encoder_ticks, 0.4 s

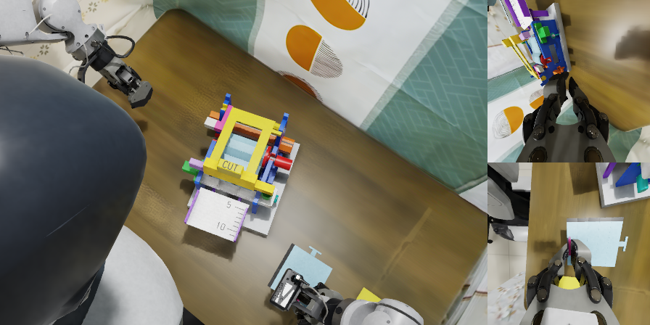R joints -36 1 7 -118 -59 -48 4, 224 -249 111, -5 61 -79, 100 5 -3, 3. L joints -7 -28 32 -84 129 13 53, 395 251 155, -1 -70 -71, 2 71 -70, 0. Camera 113 -203 1105, 28 19 -94, 55 -83 0
1640,2063,2132,703,1372,1504,2094,3,1968,1735,2407,1096,3521,2200,2655,0

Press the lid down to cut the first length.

1629,2098,2116,764,1296,1500,1998,0,1969,1736,2407,1097,3521,2201,2657,1
